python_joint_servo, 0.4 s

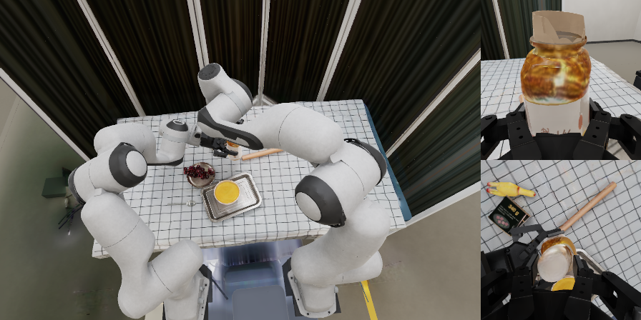R joints 0 12 33 -106 -17 114 25, 536 27 297, 8 -15 -99, -51 -85 9, 41. L joints 36 41 -41 -113 -52 112 92, 526 10 167, -23 -94 -25, -97 24 1, 58. Camera -85 18 1167, 48 -2 -88, -7 -100 -2
right.servo_j([0.000, 0.202, 0.577, -1.845, -0.301, 1.984, 0.445])
right.gripper.move(0.041)
left.servo_j([0.621, 0.718, -0.715, -1.979, -0.910, 1.956, 1.604])
left.gripper.move(0.058)

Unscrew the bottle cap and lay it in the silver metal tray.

right.servo_j([-0.019, 0.207, 0.599, -1.827, -0.288, 1.942, 0.411])
right.gripper.move(0.001)
left.servo_j([0.622, 0.719, -0.716, -1.970, -0.912, 1.957, 1.606])
left.gripper.move(0.019)
